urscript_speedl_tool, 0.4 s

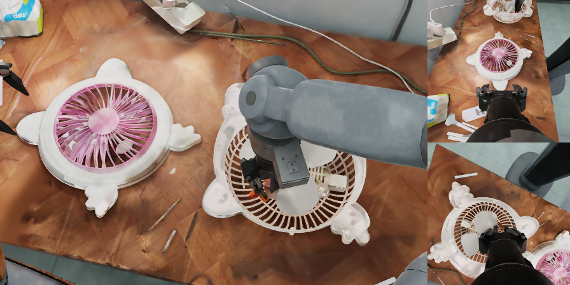R 90 938 422, 0 100 1, -97 0 -22, 21. L -360 927 576, 43 90 -4, -11 0 -99, 86. Camera 986, 0 87 48, 100 0 0

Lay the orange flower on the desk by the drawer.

speedl(in_tool([0.000, 0.003, 0.044, -0.01, 0.01, -0.05]), a=5) # right
rq_move(220) # right
speedl(in_tool([0.000, 0.000, 0.000, 0.00, 0.00, 0.00]), a=5) # left
rq_move(40) # left
